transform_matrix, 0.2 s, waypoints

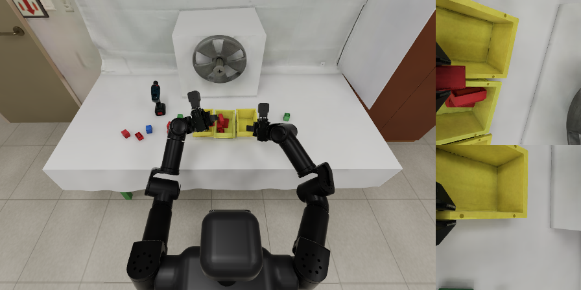R 714 -201 69, 77 -3 -64, -4 -100 0, 10. L 719 59 123, 72 -19 -67, 5 -95 32, 31. Camera -94 18 923, 62 0 -78, -1 -100 -1
right matrix: 0.640 -0.038 0.767 0.714 -0.025 -0.999 -0.028 -0.201 0.768 -0.001 -0.641 0.069; gripper: 0.010
left matrix: 0.692 0.050 0.720 0.719 0.262 -0.947 -0.187 0.059 0.673 0.318 -0.668 0.123; gripper: 0.031

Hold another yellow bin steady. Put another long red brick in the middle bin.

right matrix: 0.641 -0.037 0.766 0.714 -0.025 -0.999 -0.028 -0.201 0.767 -0.001 -0.642 0.069; gripper: 0.000
left matrix: 0.730 0.005 0.684 0.722 0.246 -0.935 -0.257 0.002 0.638 0.356 -0.683 0.127; gripper: 0.000
